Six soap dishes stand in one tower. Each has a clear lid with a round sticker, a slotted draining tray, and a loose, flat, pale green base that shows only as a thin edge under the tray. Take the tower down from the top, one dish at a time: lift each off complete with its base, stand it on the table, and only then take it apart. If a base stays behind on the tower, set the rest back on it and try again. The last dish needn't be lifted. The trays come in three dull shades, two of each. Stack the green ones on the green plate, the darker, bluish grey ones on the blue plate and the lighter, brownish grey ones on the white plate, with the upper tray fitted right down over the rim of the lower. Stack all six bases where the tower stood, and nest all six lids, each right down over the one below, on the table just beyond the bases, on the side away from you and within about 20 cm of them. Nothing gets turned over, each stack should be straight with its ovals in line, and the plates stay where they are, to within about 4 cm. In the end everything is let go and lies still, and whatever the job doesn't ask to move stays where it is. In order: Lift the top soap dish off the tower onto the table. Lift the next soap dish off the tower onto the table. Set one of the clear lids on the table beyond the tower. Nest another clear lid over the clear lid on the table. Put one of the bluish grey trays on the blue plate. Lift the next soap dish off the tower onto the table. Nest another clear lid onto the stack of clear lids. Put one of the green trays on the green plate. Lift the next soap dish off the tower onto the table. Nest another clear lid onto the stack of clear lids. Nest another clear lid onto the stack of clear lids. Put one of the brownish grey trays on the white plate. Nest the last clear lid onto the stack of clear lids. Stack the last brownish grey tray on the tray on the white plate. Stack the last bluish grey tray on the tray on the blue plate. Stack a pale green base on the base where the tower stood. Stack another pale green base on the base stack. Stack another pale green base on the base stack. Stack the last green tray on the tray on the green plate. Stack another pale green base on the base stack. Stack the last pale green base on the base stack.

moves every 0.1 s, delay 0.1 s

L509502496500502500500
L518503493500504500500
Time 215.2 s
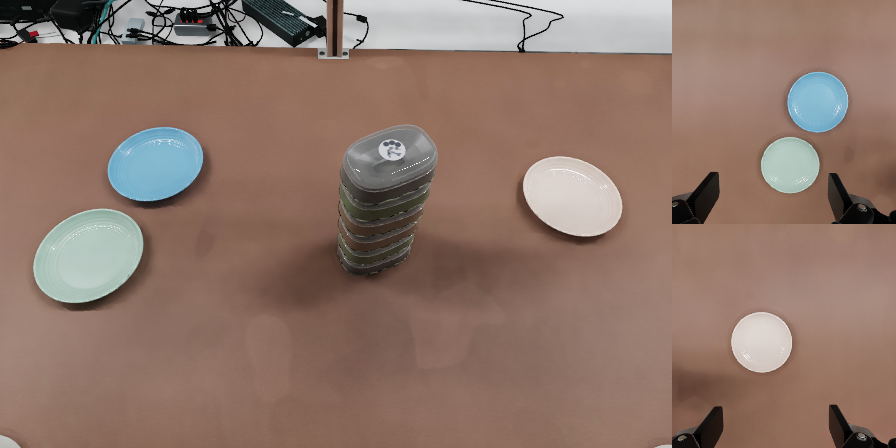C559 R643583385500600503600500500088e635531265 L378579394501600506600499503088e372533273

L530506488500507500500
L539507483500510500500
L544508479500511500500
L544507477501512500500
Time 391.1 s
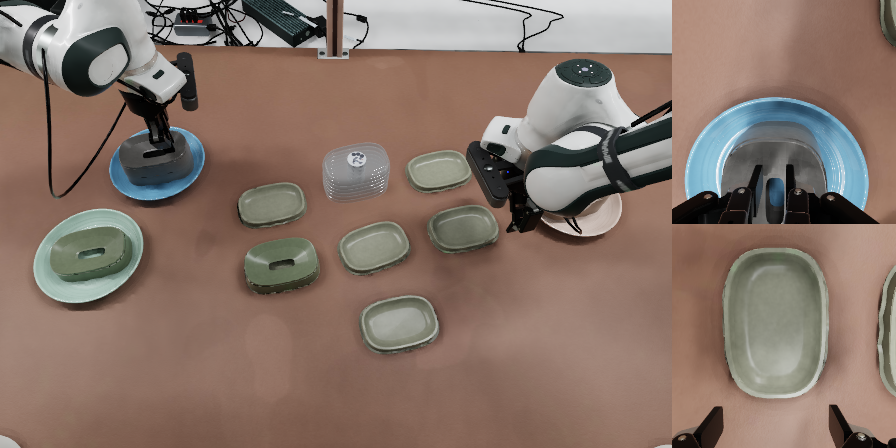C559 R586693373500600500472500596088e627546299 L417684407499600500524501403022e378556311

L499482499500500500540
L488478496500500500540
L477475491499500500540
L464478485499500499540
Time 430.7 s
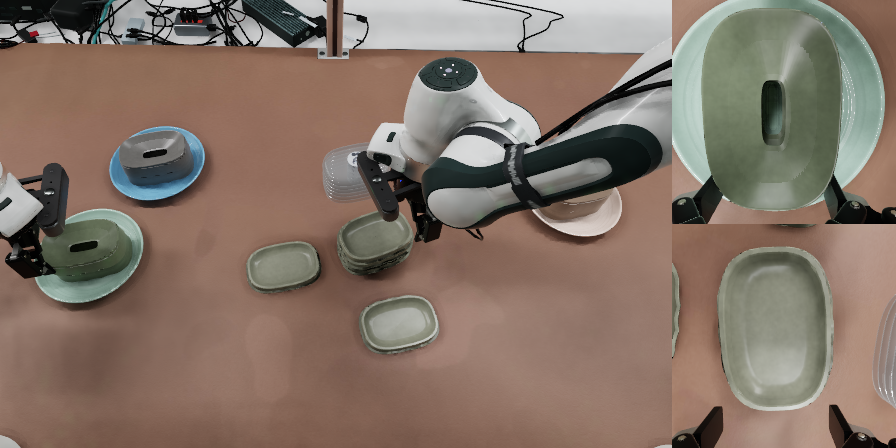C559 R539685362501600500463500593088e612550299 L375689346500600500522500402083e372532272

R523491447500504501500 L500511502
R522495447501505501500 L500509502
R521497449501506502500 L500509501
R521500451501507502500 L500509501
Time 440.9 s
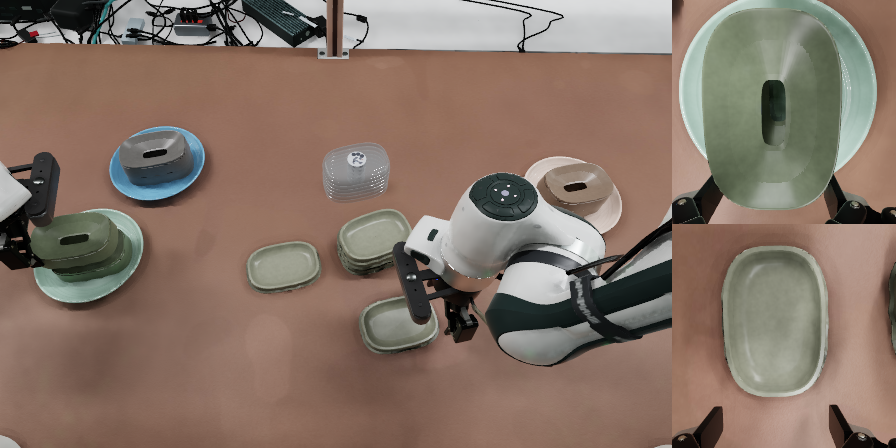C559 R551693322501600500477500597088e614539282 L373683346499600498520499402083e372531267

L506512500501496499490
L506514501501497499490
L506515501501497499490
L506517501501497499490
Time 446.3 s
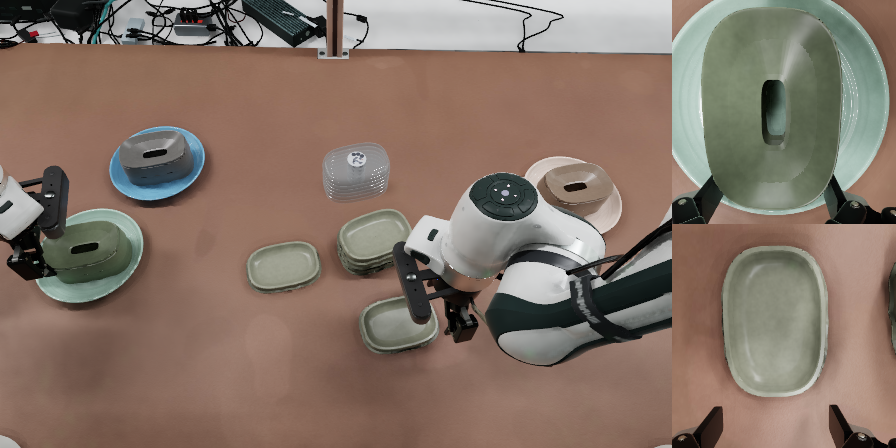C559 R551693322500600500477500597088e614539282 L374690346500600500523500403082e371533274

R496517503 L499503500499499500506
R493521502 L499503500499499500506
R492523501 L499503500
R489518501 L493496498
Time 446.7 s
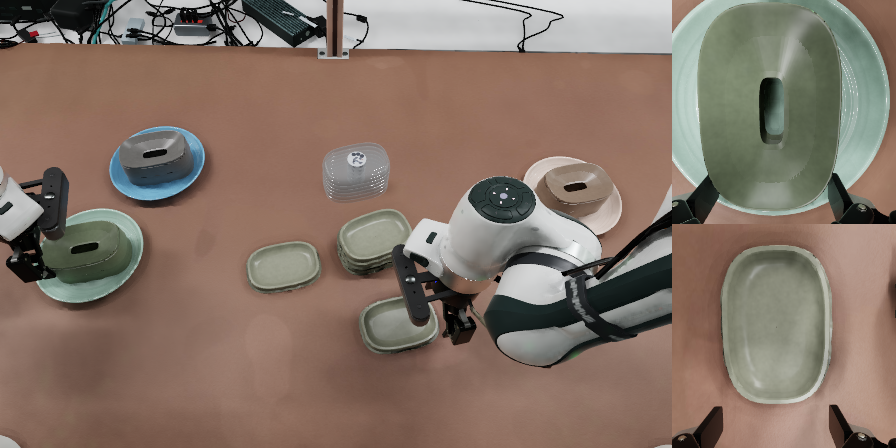C559 R550696322499600499476501597088e613540285 L374691345500600500523499403088e371533275

R487512500 L486489496
R487505501 L487475496
R488502502503501499500 L491462495
R493500503503501499500 L510459495
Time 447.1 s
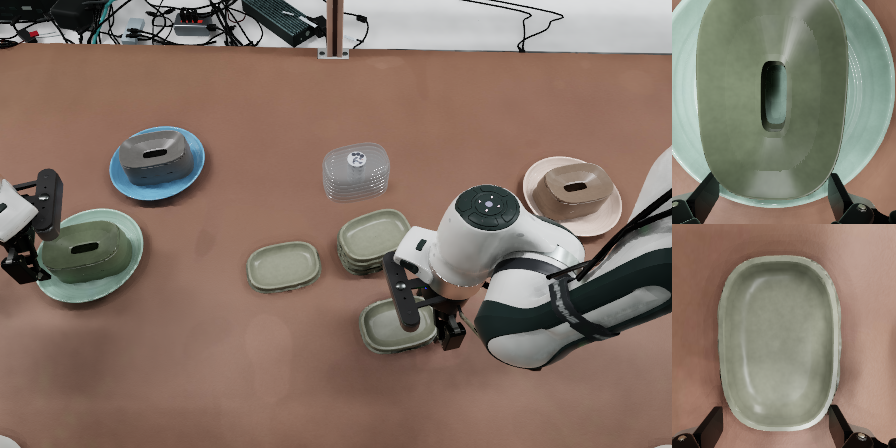C559 R547700320499600497476503597088e610543289 L371691345500600499524499403088e370533275

R497500504503501498500 L527459495
R500501505503501498500 L542467494
R501501505503501498500 L552476492
R501501504503501498500 L556484490
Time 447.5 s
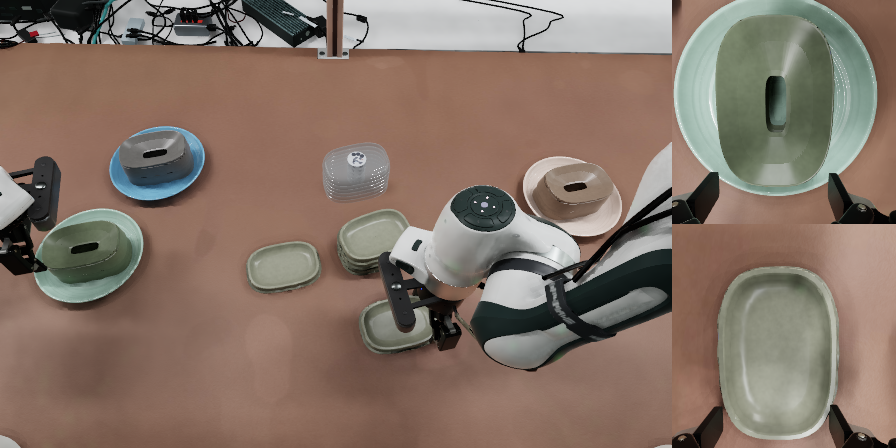C559 R545700320498600497476502597088e610543289 L375684346499600500522500403088e372531267

R501501504503501498500 L555488489
R501501503503501498500 L553489490
R500501502 L552489491
L552489493
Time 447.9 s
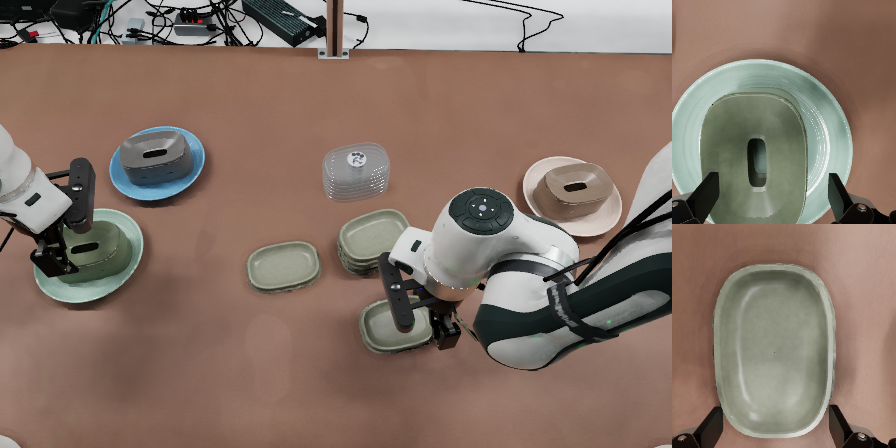C559 R545700321499600500476500597088e609543288 L390683344499600500522501402088e375531266

L553490494
L553492495
L554494495
L554497495
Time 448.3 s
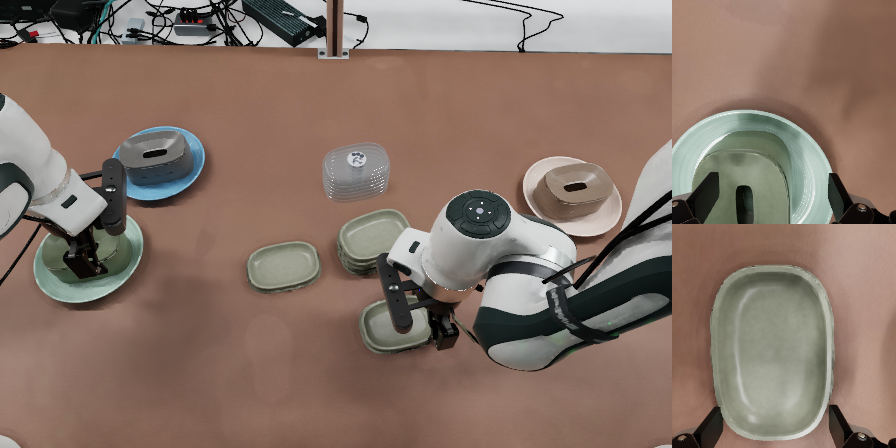C559 R545700321500600501477499597088e609544288 L403682344499600502522502402088e378531266

L554500495497499499500
L554503495
L553506495
L551508496
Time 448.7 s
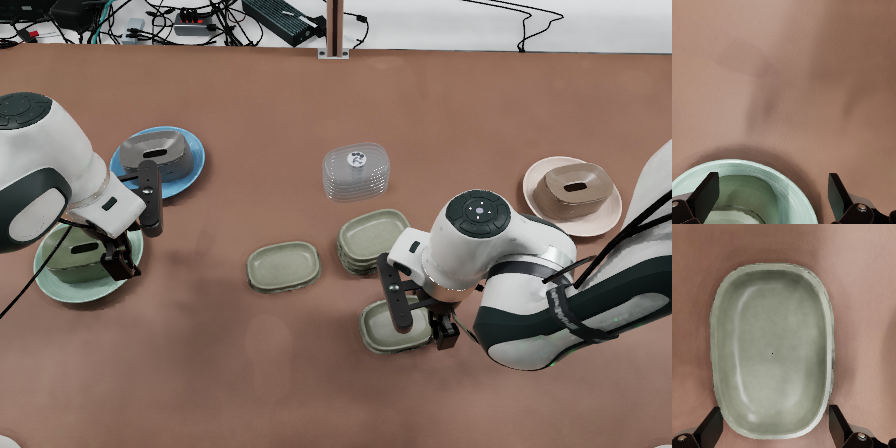C559 R545700321500600500477500597088e609544288 L418682343501600501522501402088e380532269

L551509497
L551509498
L551510498
L551510498
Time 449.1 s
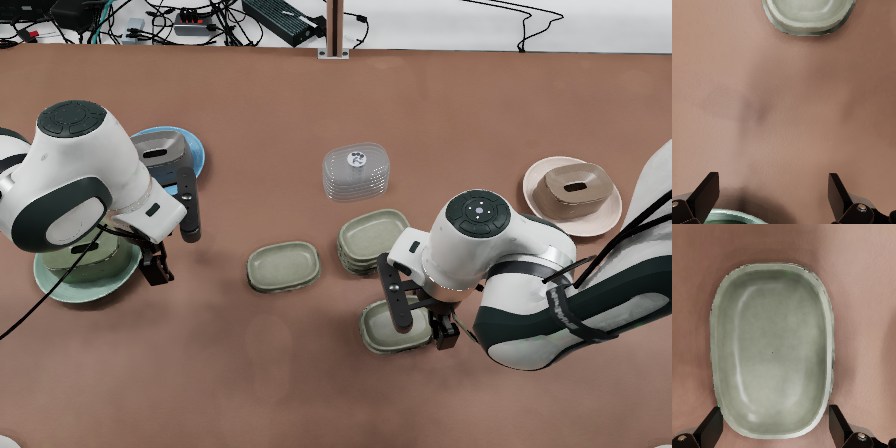C559 R545700321500600500477500597088e609544288 L431686342501600500522500402088e383535277

L551510498
L551509498
L548508499
L538505499
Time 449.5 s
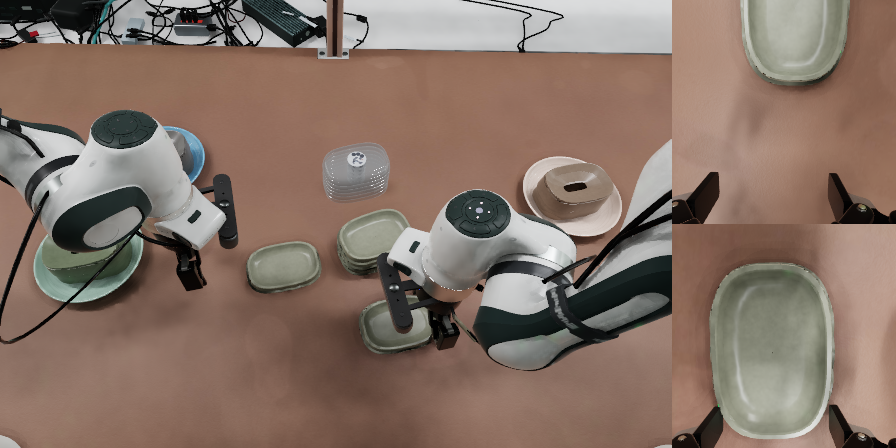C559 R545700321500600500477500597088e609544288 L444690341501600500522500402088e387538285

L532504499
L525502500
L522500500
L519499500
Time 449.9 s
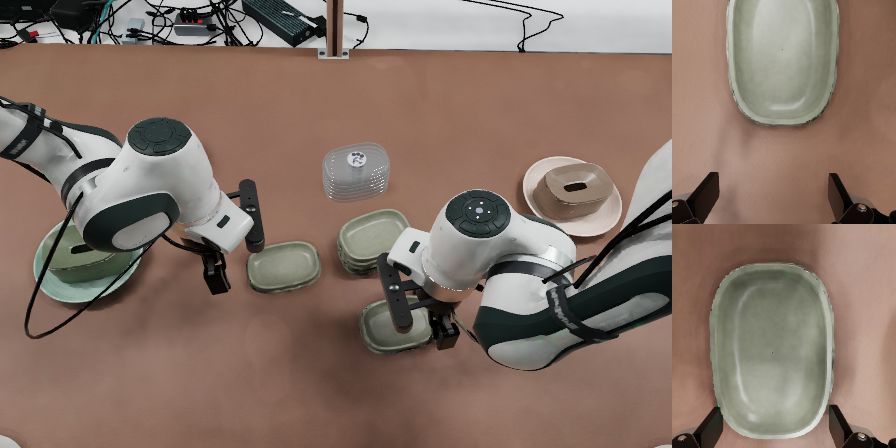C559 R545700321500600500477500597088e609544288 L453693341502600499522499402088e391542290

L515497499
L513497499
L512496499
L512496499
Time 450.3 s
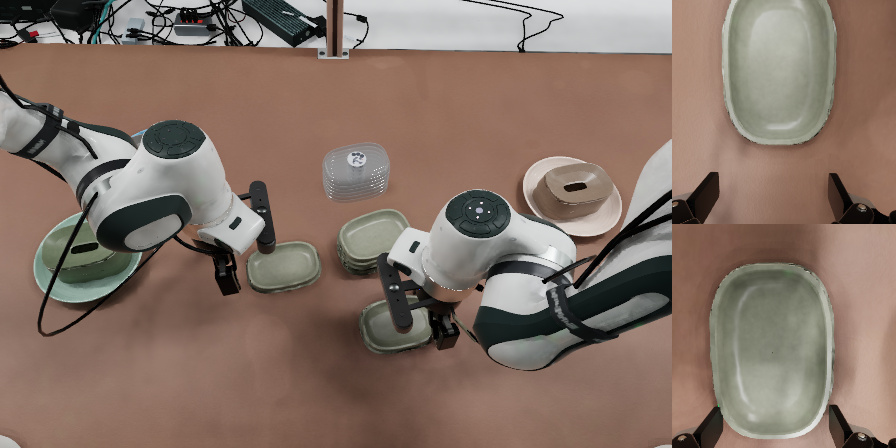C559 R545700321500600500477500597088e609544288 L457694341502600499522499402088e393543292

L512496498500499503500
L512496498500499503500
L509496498500499503500
L507495498
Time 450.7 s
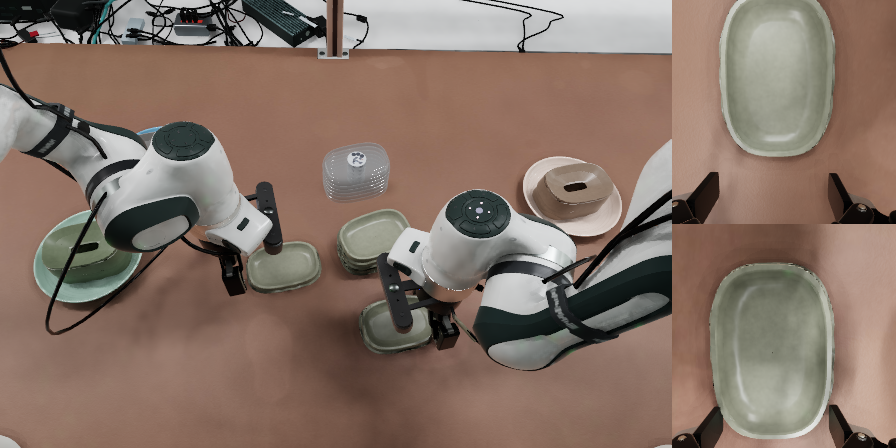C559 R545700321500600500477500597088e609544288 L460695341502600499522499403088e394544293

L504494498
L503493498
L502493498
L503493498
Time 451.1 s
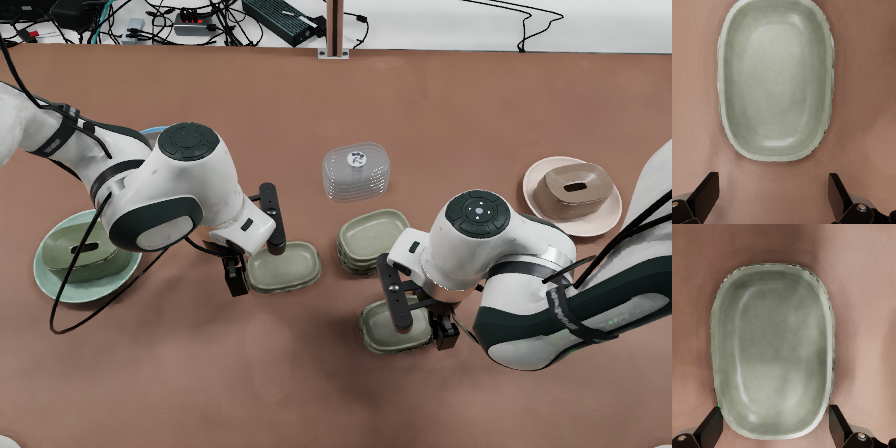C559 R545700321500600500477500597088e609544288 L460695341501600499523499403088e394545293

L502494499
L500495499
L497496500
L496497500
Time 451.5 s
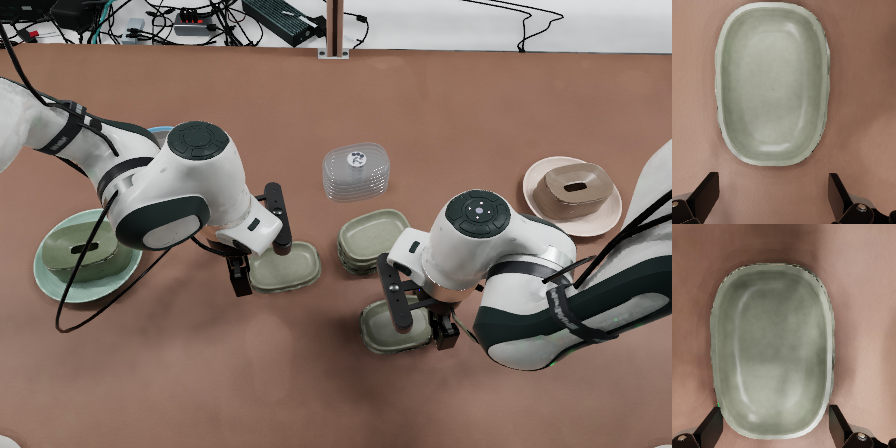C559 R545700321500600500477500597088e609544288 L462694341500600499523499403088e395545293

L496497500
L497497499
L498498499
L498499498
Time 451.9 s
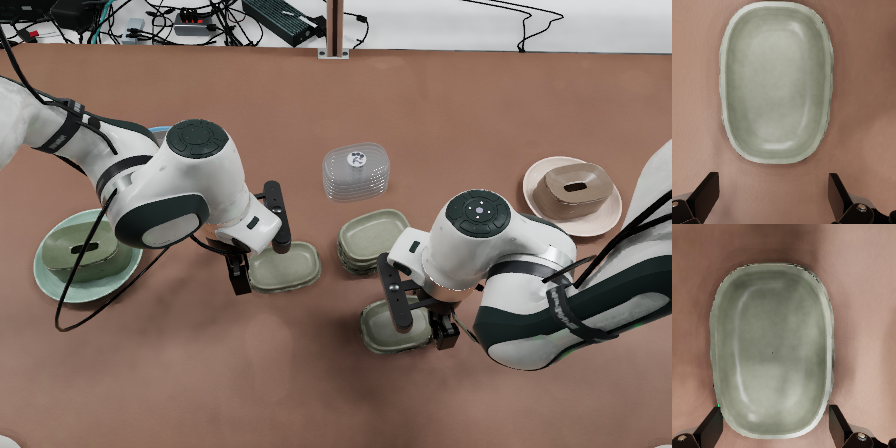C559 R545700321500600500477500597088e609544288 L462694342500600499523499403088e395544292

L498500497
L498500497
L498501497
L499500499
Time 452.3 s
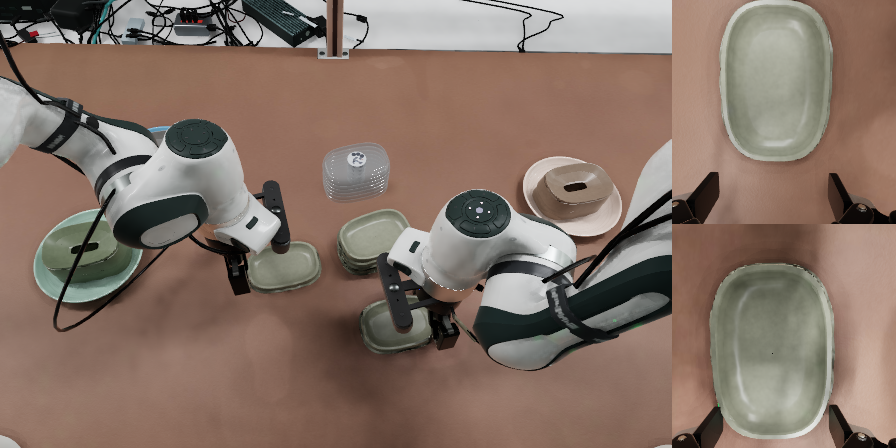C559 R545700321500600500477500597088e609544288 L461693341499600499523499403088e395544292

hold
hold
hold
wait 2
R500500500500500500480 L504509503500501499500
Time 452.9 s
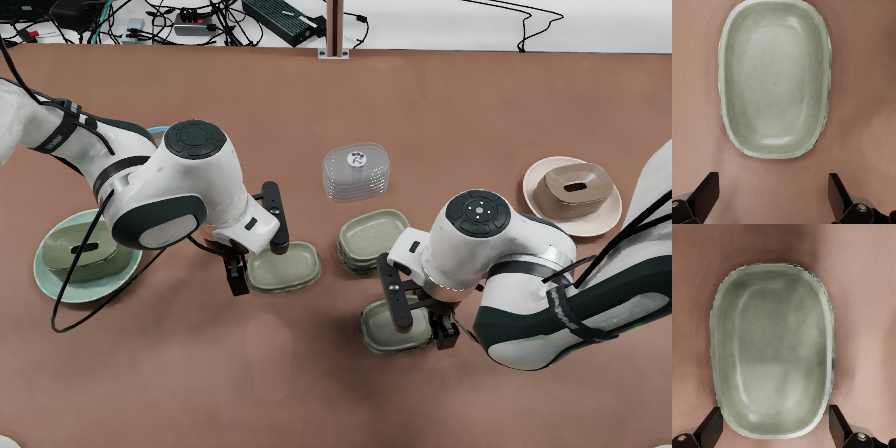C559 R545700321500600500477500597088e609544288 L461693341499600499523500403088e395544292

R500500500500500500480 L506517505500502499500
R500500500500500500481 L509521505
R501500500500500500492 L512525505
R502491499500500500492 L516523505
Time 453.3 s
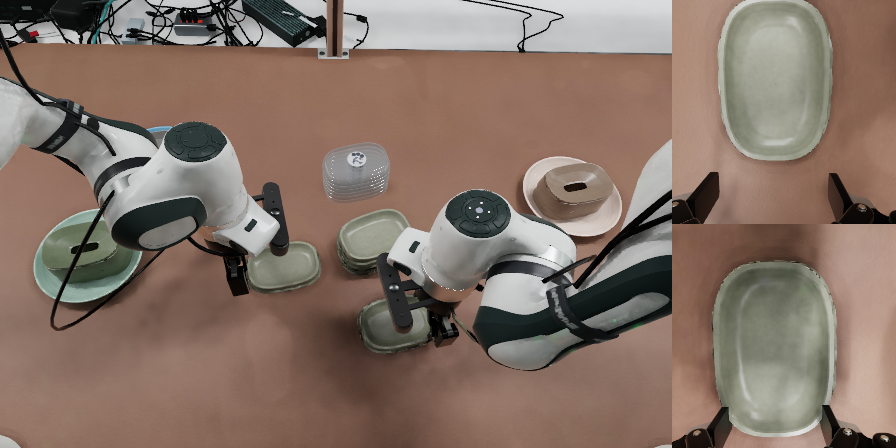C559 R545700321500600500477500597076e609543288 L461694341499600500521500402088e395544292

R503482498500500500492 L519520506
R502471503 L521515507
R501460508500499500490 L522512508
R499455516500497500490 L518510508
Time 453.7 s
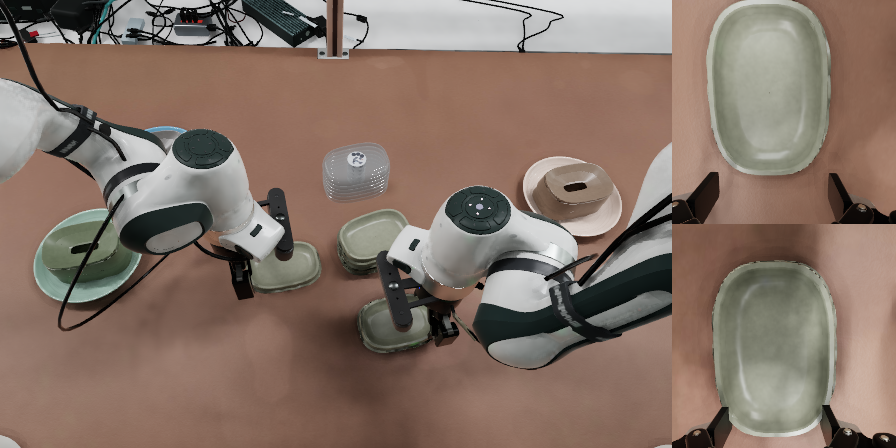C559 R545697321501600500477500597076e611542287 L463697341500600500521500402088e397546294

R497454522500495501490 L513510507
R494459528500494501490 L509511506
R492466531500494501490 L507511506
R489474534499494501490 L507511506
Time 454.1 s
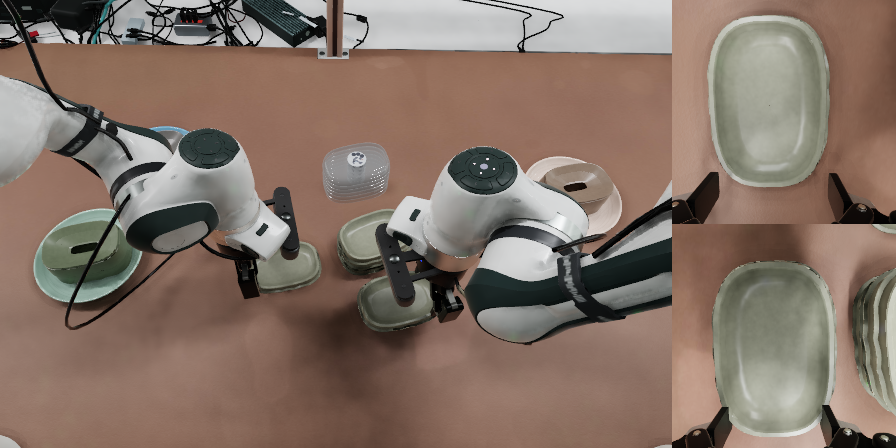C559 R544686329501600501474499597076e614539282 L465697342501600500520500402088e398547295

R486480535498495502490 L507511505
R484486537497494502490 L507510504
R482492538496494502490 L506508503
R481498540496494502490 L503504502
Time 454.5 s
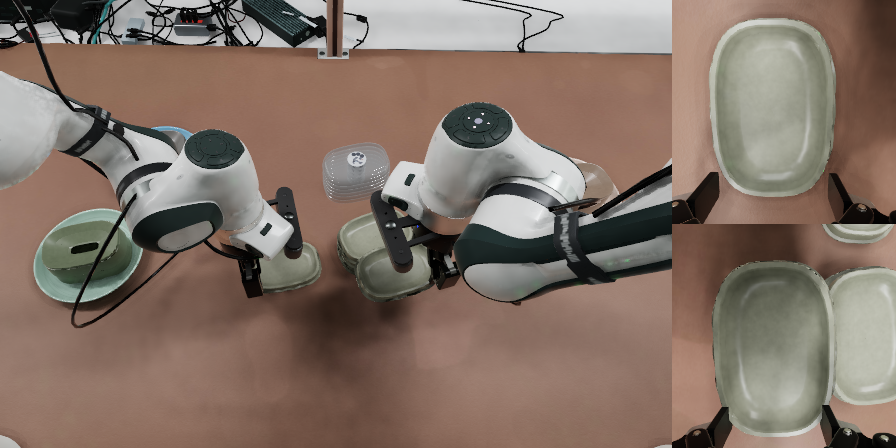C559 R543678340502600504470497595076e615539283 L466699343501600500521500402088e399549297

R480503542496494502490
R480505544496493502490 L498497500
R481506542497493502490 L497496500
R484506533497494502490 L497496499
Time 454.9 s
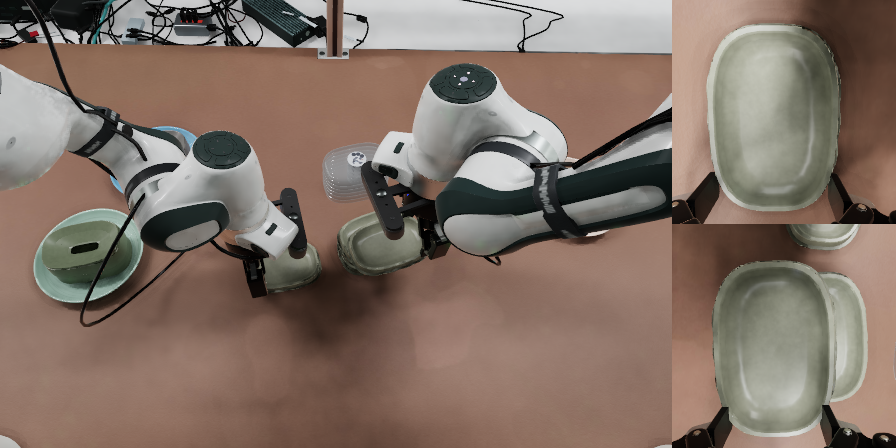C559 R539676351501600502467499594076e614542289 L468701343500600499522499402088e400550298

R486510528498494501490 L497496499
R488512524498495501490 L498496499
R490512521499495500490 L498496499
R492515514499495500490 L498496499
